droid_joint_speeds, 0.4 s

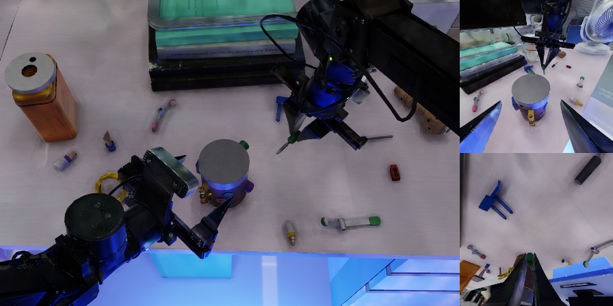R joints 24 120 103 -68 -14 68, 371 -98 71, -4 23 -97, -71 -69 -14, 11. L joints -40 85 18 52 0 3, 275 47 101, 70 -66 -27, -69 -72 0, 87. Camera 6 3 682, 48 1 -88, 0 -100 -1

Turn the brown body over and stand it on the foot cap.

[0.11, 0.06, 0.22, 0.03, -0.18, 0.05, 0.96, 0.01, 0.02, 0.01, 0.01, 0.03, 0.02, 0.00]
